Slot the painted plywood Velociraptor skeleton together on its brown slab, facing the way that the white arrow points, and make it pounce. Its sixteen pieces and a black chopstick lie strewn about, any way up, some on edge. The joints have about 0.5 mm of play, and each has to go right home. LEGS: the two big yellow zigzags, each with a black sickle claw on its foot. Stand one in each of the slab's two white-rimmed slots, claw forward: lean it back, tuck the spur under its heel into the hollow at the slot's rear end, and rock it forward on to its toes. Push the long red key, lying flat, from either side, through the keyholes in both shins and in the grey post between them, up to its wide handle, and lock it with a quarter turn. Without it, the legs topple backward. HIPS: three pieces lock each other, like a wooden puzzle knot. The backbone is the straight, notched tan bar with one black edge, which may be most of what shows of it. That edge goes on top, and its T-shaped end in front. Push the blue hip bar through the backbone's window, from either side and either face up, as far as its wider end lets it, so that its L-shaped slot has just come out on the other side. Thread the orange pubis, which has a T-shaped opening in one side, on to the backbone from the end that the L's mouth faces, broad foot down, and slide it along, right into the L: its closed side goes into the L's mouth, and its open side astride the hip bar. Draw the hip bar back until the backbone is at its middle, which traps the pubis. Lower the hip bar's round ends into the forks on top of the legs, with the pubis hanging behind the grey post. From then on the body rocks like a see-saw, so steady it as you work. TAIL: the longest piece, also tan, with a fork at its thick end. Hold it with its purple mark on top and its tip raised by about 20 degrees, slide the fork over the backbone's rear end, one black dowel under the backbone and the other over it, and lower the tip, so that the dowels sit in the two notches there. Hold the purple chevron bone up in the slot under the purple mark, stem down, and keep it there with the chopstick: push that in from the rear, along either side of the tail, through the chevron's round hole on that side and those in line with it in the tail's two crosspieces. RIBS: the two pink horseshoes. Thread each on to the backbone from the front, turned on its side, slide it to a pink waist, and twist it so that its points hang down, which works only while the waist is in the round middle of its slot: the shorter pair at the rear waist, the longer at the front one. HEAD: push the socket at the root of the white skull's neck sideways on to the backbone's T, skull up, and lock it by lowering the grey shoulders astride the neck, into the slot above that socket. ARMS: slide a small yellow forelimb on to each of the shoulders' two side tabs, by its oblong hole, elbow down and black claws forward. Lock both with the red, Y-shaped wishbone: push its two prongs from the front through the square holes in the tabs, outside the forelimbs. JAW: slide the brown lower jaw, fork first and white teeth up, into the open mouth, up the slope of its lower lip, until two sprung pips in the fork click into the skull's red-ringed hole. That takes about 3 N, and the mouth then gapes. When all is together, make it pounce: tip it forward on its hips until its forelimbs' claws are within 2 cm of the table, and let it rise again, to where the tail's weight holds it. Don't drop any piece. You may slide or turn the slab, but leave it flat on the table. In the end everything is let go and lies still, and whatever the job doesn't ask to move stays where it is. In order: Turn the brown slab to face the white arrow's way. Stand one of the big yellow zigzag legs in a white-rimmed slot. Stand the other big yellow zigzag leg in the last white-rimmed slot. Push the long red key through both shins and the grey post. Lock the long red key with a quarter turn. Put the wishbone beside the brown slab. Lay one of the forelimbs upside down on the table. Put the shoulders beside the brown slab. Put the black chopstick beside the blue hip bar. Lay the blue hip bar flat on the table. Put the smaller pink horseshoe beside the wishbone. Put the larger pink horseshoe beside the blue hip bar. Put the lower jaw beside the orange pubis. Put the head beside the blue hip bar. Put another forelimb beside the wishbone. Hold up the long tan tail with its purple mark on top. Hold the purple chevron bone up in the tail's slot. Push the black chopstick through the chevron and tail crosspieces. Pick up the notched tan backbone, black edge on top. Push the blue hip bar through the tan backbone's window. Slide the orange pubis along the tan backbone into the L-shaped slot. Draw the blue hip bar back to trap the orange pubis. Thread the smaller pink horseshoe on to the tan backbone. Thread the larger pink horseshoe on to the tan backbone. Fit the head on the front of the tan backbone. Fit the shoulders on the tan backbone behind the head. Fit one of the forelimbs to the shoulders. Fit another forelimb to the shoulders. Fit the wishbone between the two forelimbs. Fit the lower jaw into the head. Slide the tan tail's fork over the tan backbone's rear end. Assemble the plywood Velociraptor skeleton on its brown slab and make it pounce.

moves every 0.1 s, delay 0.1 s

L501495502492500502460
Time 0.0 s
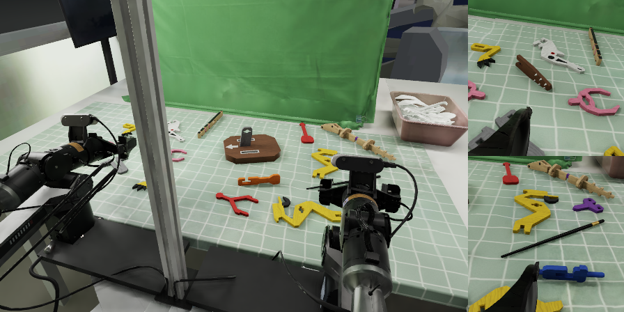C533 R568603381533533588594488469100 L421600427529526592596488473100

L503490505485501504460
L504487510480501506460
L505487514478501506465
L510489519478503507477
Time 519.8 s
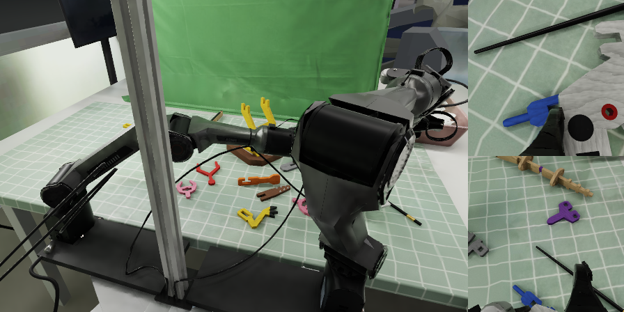C533 R589580400530566569592500461038 L572623395563574522520512403058

L504499466493504497490
L504498468493504497490
L505495470493504497490
L505494473494503497490
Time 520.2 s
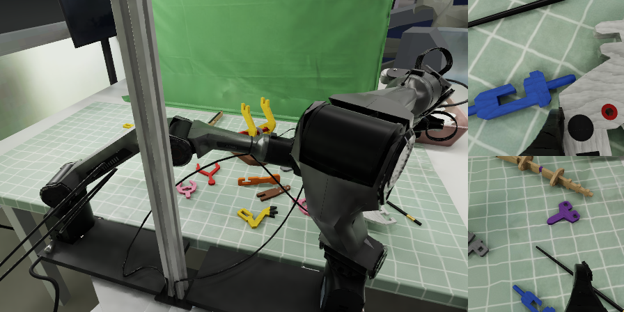C533 R589580400530566569592500461038 L572627386564576514516505401058

L504493481495503497490
L504494486497502497490
L505494491498502496490
L504496493499501497490
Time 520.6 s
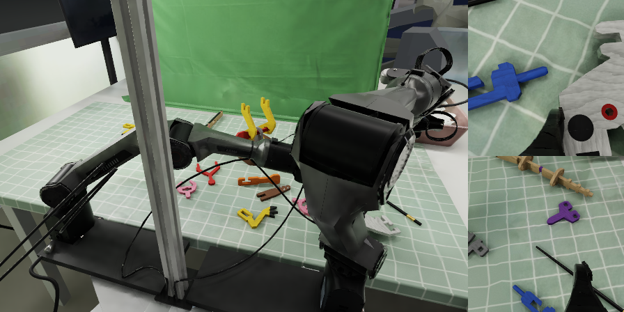C533 R589580400530566569592500461038 L572629381564576510515501401058

L504497493499501497490
L503497493499501497490
L504496493499501497490
L504494494499501497490
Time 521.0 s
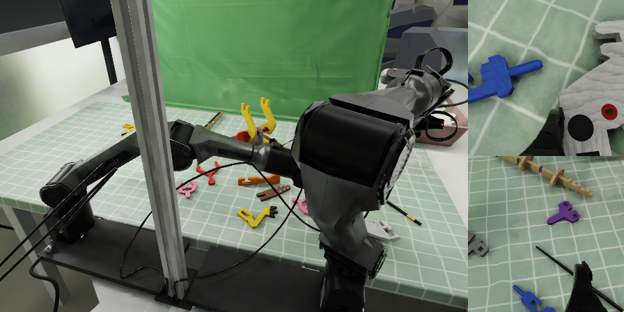C533 R589580400530566569592500461038 L572632380564577509515500401058

L504491495500501497490
L503491496
L503491496
L503491496
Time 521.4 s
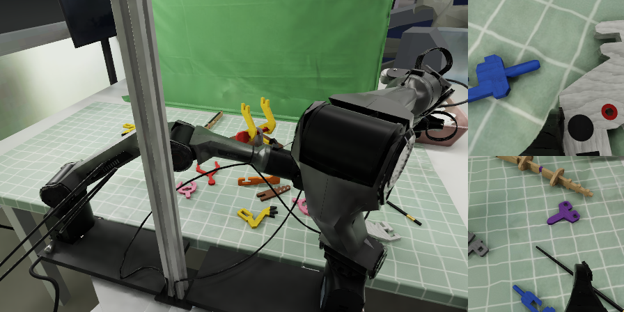C533 R589580400530566569592500461038 L573632380564576509515499401058

L502491496
L502491497
L502492498
L502492499
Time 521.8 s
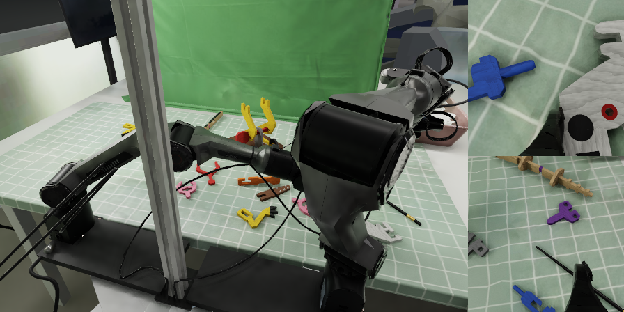C533 R589580400530566569592500461038 L573632379565576509514499401058

L502492500
L502493500
L501494501
L501496501
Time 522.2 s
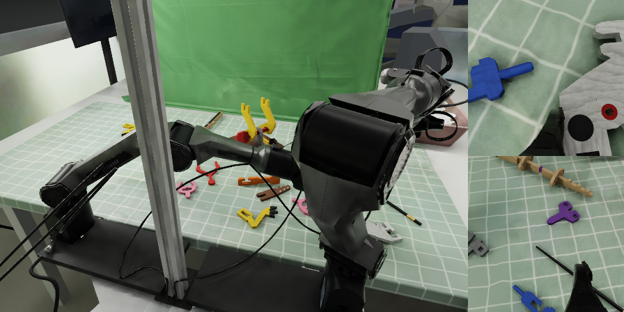C533 R589580400530566569592500461038 L573631379565575508514499401058

L501497501
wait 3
L500503501
L500505501
L501507502
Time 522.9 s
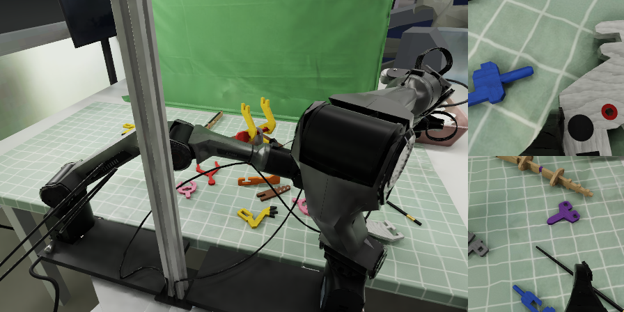C533 R589580400530566569592500461038 L573630379566575508514499401058

L501509502
L500511502
L500512502
L499512502
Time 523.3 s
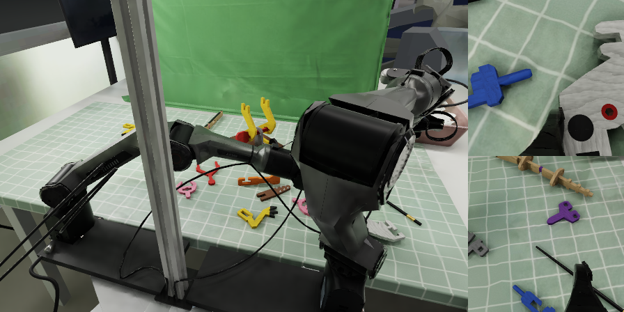C533 R589580400530566569592500461038 L574631378566574508514499401058

L499512502
L499511503
L498512503
L498512502
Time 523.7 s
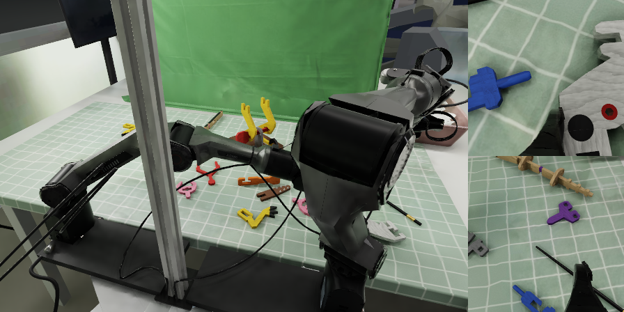C533 R589580400530566569592500461038 L574631378567574508513499401058

L498511502
L498510503
L498509503
L498508502
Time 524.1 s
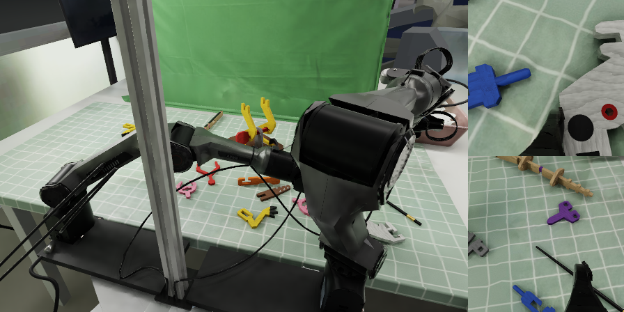C533 R589580400530566569592500461038 L574632378567574508513499401058

L498505502
L499504501
L499504501
L499504500
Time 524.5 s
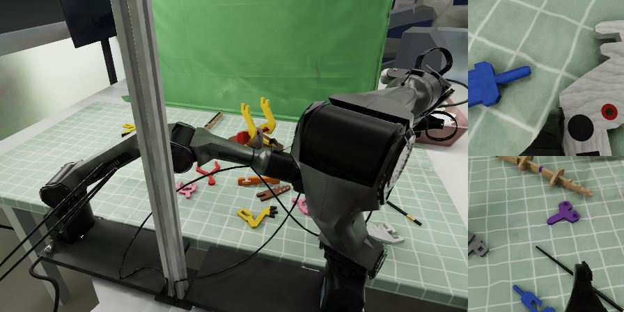C533 R589580400530566569592500461038 L574633378566574508513499401058

L499504500
L499504500
L499503500
L499503500
L500500500
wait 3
L500500500500500500514
L500500500500500500512
L500500500500500500510
hold
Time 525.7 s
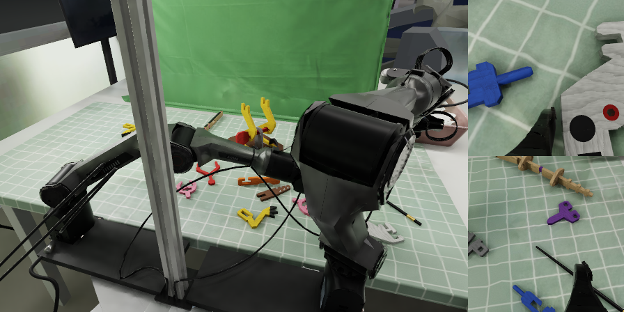C533 R589580400530566569592500461038 L574633379567574508514499401068

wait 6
L493489499
L486477498
L481468507500499500520
L481459514500498499520
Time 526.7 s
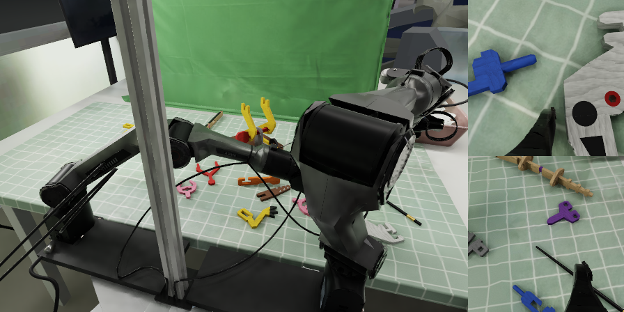C533 R589580400530566569592500461038 L571632379564576508514499401073

L485458525500497498511
L486462534500496498500
L485468540500496499500
L489478528500497500500
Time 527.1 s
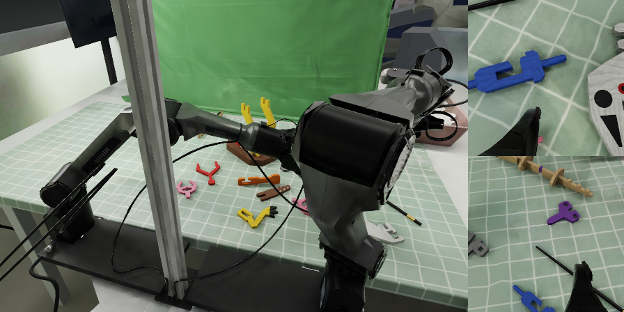C533 R589580400530566569592500461038 L566622387564576511517499402088

L487478526500497500500
L484476527500497500500
L481473531500496500500
L487476524
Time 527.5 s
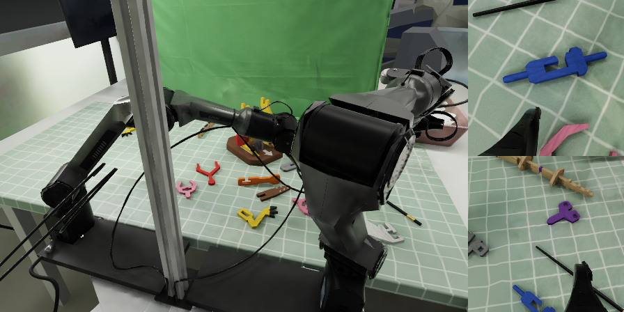C533 R589580400530566569592500461038 L561618397562578513521500402088

L485476525500497499500
L481477527500497500500
L477475529499497500500
L483478522
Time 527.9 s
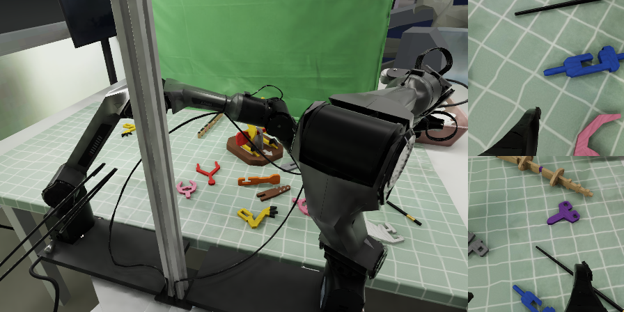C533 R589580400530566569592500461038 L556613406560579516525500403088

L482477523500497499500
L478477524500497499500
L473476527500497500500
L480479520
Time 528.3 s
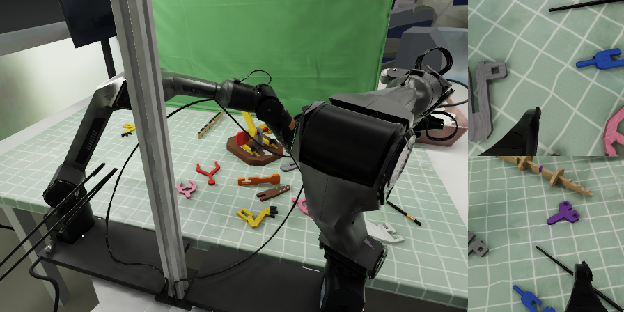C533 R589580400530566569592500461038 L549609414558579518528500404088

L479479520500497499500
L475479521499497499500
L470477524499497500500
L478479518
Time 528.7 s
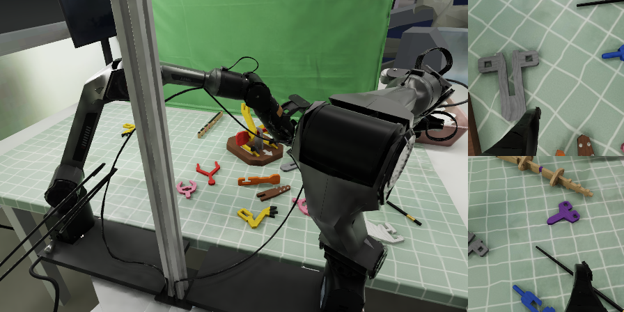C533 R589580400530566569592500461038 L542605422557580519532500405088

L476479518500497499500
L472480518500497499500
L467478520499497500500
L475481515
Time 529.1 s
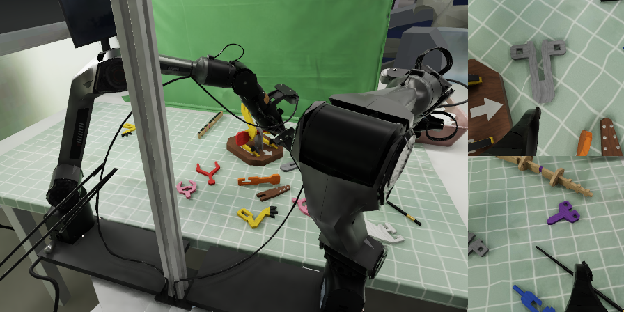C533 R589580400530566569592500461038 L533600429555581521535500406088

L474481514500497499500
L469482514500497499500
L464480515500497499500
L473482512
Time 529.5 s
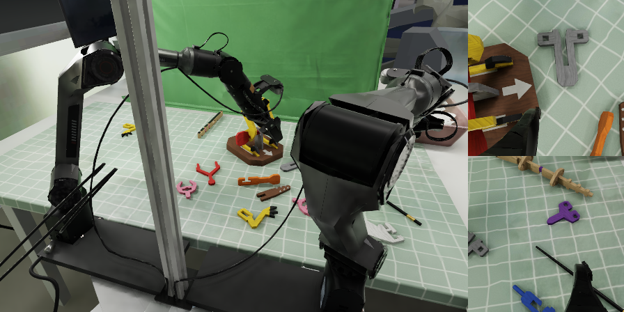C533 R589580400530566569592500461038 L524597435554581522539500408088

L472483511500498499500
L468484512499497499500
L462484513499497499500
L472486510500497499500
